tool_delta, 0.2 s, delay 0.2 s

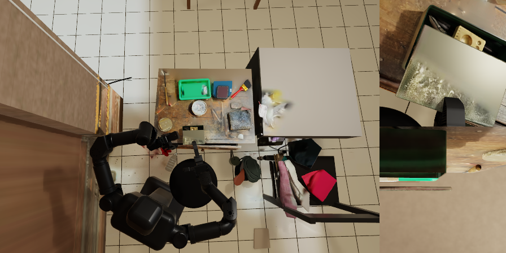R 29 1440 143, -25 0 97, 0 -100 0, 4. L -108 1355 149, 39 91 16, 38 0 -92, 60. Camera 1499, 0 98 18, 100 0 0

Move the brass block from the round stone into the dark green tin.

R500490506500501500496 L500500500500500500501
